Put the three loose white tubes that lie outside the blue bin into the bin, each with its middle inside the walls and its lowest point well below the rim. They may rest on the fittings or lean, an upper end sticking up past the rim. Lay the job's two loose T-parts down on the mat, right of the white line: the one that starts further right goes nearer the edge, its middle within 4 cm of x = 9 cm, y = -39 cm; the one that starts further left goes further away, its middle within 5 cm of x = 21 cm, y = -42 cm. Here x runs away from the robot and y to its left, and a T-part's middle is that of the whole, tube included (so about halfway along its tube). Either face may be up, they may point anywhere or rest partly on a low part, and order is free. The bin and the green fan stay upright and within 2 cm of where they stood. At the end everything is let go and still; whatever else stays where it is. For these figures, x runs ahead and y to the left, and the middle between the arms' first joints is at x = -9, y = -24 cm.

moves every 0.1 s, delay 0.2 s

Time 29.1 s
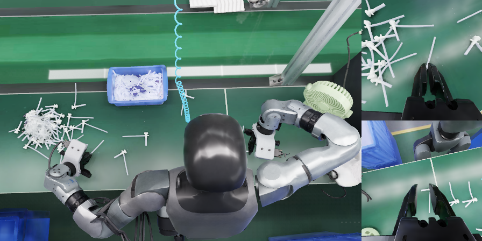C572 R559724289495588452402506520023e593659287 L419741295531580551590494456005e448694242

L502492499
L502480499
L501468499
L499458503
L499470503
L500484503e496490497
L500494502e498494499
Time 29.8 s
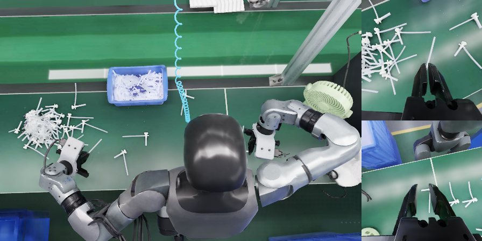C572 R559724289495588452402506520023e593659287 L419730294530581549590493457005e447691240

L500496502
L500497502
L500497501
L499497501
L499497501
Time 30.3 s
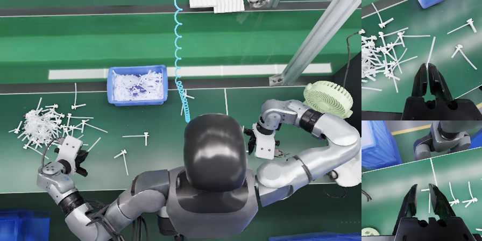C572 R559724289495588452402505520023e593659287 L419729295531581550590493457005e446689239

hold
hold
hold
hold
L506493510500503500497
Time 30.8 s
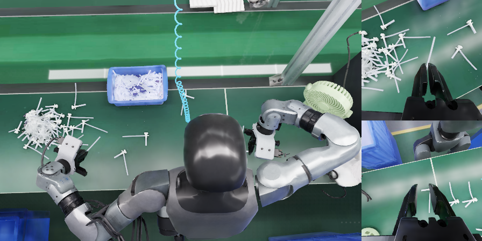C572 R559724289495588452402505520023e593659287 L419729295530581551590493457004e445688241

L511486520500505500497
L523482539500509500497
L532482551499511499497
L538487558498512499497
L539493558496511499497
L538501557495511499497
